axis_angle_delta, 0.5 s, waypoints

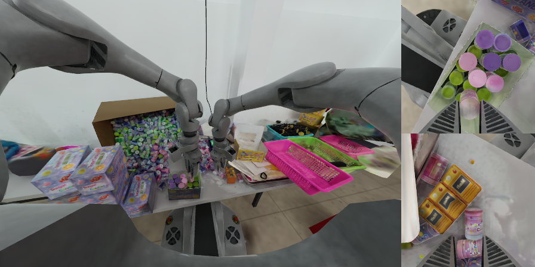R 260 -106 59, 10 -11 -99, -63 76 -15, 37. L 153 65 137, 2 1 -100, 79 62 2, 27. Base. Camera -241 24 603, 86 -1 -50, -1 -100 0

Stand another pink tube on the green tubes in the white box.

right position: -0.4 -0.2 -1.6; gripper: 3.8
left position: 0.0 0.0 -1.2; rotation: -0.88 -0.02 0.48 0.1; gripper: 2.4
base: 0.0 0.0 0.0
